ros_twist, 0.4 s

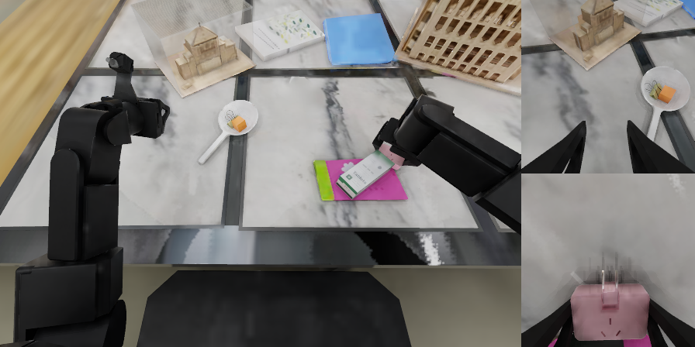R 566 -307 19, 13 -10 -99, -59 -80 0, 65. L 591 255 153, 81 -14 -56, -17 -99 0, 41. Base. Camera 220 25 515, 50 1 -86, 1 -100 -1

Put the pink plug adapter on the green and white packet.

right_twist: {linear: {x: -0.002, y: 0.003, z: -0.005}, angular: {x: 0.00, y: 0.01, z: 0.00}}
right_gripper: {position: 0.058}
left_twist: {linear: {x: 0.000, y: 0.000, z: 0.000}, angular: {x: 0.00, y: 0.00, z: 0.00}}
left_gripper: {position: 0.042}
cmd_vel: {linear: {x: 0.000, y: 0.000}, angular: {z: 0.000}}
